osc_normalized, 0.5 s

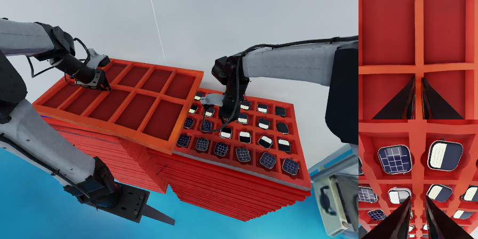R 359 14 -5, -2 10 -100, 100 -3 -2, 28. L 337 486 126, 41 -3 -91, -5 -100 1, 14. Camera -19 30 465, 57 27 -77, 27 -95 -14

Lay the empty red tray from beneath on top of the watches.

[-0.011, -0.353, 0.225, 0.013, 0.002, 0.012, -0.43, 0.003, -0.273, -0.027, 0.000, 0.000, 0.000, 1.00]
